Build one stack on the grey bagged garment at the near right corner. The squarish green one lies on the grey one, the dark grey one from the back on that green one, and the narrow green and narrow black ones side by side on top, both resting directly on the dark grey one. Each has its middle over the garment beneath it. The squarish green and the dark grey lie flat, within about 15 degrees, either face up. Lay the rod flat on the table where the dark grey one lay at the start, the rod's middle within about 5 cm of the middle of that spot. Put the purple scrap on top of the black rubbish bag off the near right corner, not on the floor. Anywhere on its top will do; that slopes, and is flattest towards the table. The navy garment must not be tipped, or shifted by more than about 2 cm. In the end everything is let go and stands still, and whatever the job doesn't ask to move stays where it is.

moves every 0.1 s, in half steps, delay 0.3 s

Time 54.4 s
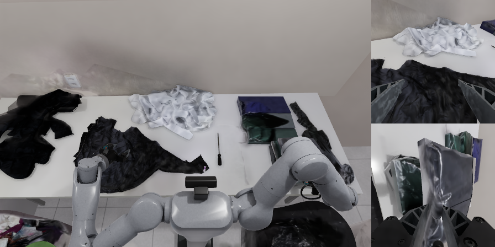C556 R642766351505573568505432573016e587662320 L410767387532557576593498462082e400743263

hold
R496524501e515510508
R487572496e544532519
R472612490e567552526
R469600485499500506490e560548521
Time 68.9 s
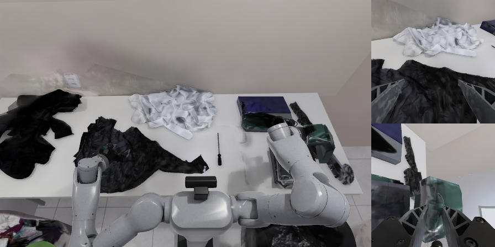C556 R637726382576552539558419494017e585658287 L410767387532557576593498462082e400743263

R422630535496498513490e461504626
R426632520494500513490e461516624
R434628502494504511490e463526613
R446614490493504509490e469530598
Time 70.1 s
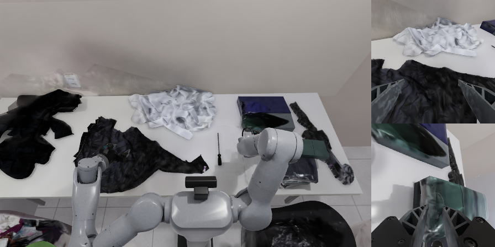C556 R609774394565565539572431493017e571662332 L410767387532557576593498462082e400743263

hold
R500500500500500500535
R500500500500500500535
R500500500500500500527
R500500500500500500508
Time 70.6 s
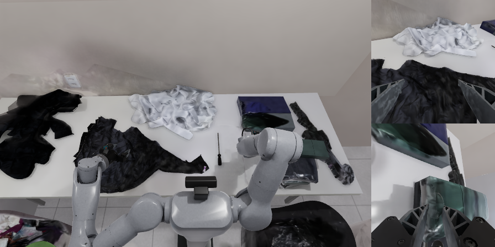C556 R609774394565565539573432493019e571662332 L410767387532557576593498462082e400743263

hold
hold
hold
R491492495
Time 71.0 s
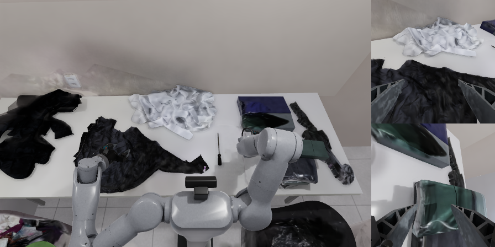C556 R609774394565565539573432493049e571662332 L410767387532557576593498462082e400743263

R484484490
R480478489
R482480491
R485482492
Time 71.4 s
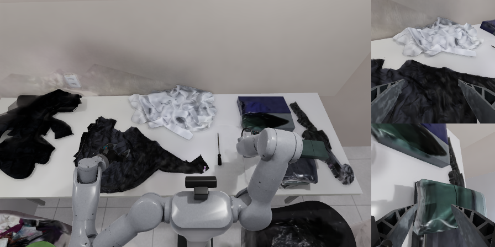C556 R608774393565565539573432493050e571662332 L410767387532557576593498462082e400743263

R484482490e511492478
R491488493e514496484
R494498499
hold
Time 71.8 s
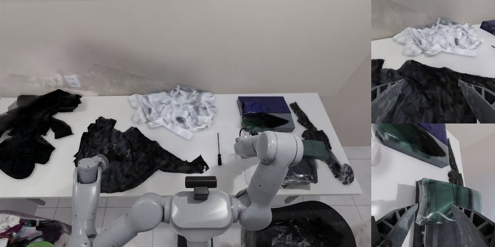C556 R605770391565565539573432493050e569660328 L410767387532557576593498462082e400743263

hold
R503500508502498502500e504502501
R509502533507496503500e504506512
R519502570513492504500e502514526
R530504600519484503500e503522542
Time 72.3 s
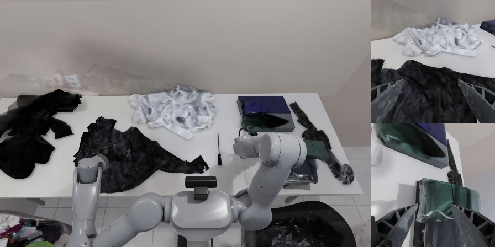C556 R603769391565565539572431493050e570659326 L410767387532557576593498462082e400743263

R542502623521478503500e504530552
R550502634520472499500e504538560
R553500641517462493500e504546564
R551506632508452489500e505552568
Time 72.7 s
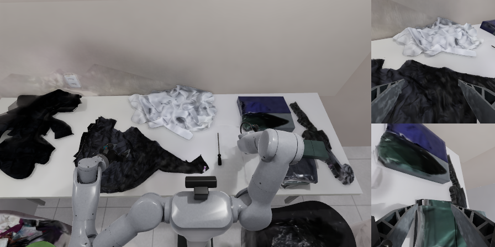C556 R606769408558562553575435493050e571662332 L410767387532557576593498462082e400743263

R547512618501446484500e504558566
R540526597491440479500e504564564
R529544568480436475500e504568560
R526558538469436471500e503570554
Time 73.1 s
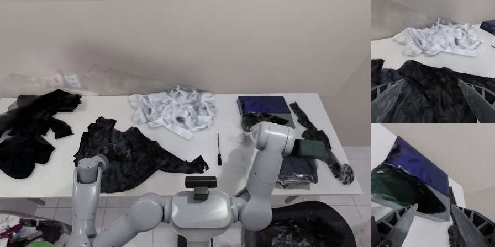C556 R614768436540553575572432510050e572671344 L410767387532557576593498462082e400743263

R524570508460438468500e502568548
R524574486456442468500e502564540
R528570469457450470500e501558532
R529560463459460474500e502550524
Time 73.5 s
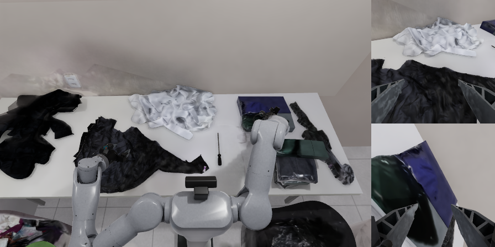C556 R617777448512562578546427551050e572684355 L410767387532557576593498462082e400743263

R527546465468470479500e501538518
R517526479482482487500e500522510
R511512490491494493500e501510504
R504502497
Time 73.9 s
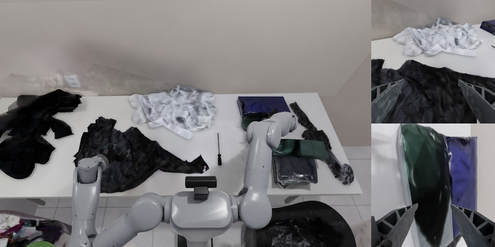C556 R622789443502581559511441580050e573694361 L410767387532557576593498462082e400743263

hold
hold
hold
R500526502e501518508
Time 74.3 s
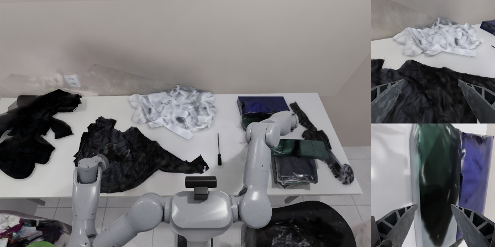C556 R623792441502584554504445584050e573697362 L410767387532557576593498462082e400743263

R501576504e505554519
R498596500e505566521
R499564492e504540512
R501520496
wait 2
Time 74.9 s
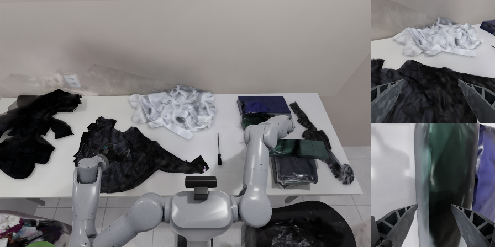C556 R623802442503584555504445584050e573704365 L410767387532557576593498462082e400743263

hold
R500504500
R500508500502502500500
R500508500
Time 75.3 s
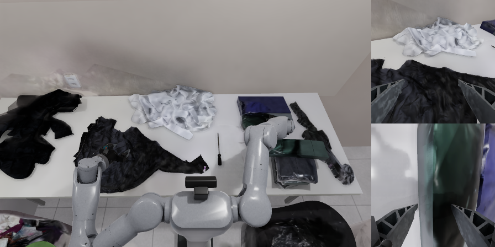C556 R623805441503584554504446584050e573705365 L410767387532557576593498462082e400743263

R499508496498502500460
R497506496498500500460e508498497
R497508492496500501463
R498514486496500503479
